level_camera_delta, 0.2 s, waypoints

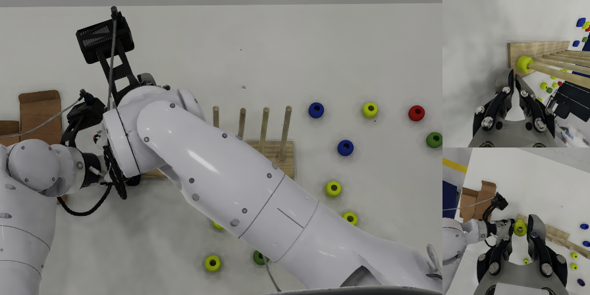R -126 816 382, -23 81 54, 93 0 38, 28. L -147 1034 343, 62 74 26, 77 -64 -1, 0. Camera 1052, 0 94 35, 100 0 0

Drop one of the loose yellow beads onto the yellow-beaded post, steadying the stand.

R500504502500500500488 L500502499501499501500
